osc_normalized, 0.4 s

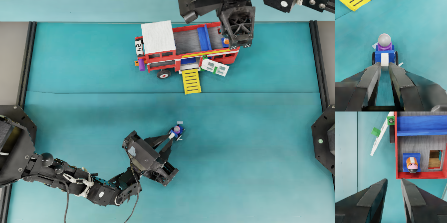R 232 -126 193, 0 0 -100, 99 15 0, 14. L 8 14 39, 68 -61 -41, -67 -75 0, 7. Camera -149 8 809, 29 1 -96, 0 -100 -1

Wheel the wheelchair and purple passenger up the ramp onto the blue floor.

[0.000, 0.000, 0.000, 0.000, 0.000, 0.000, 0.53, 0.064, -0.080, 0.032, 0.007, -0.009, 0.256, 1.00]
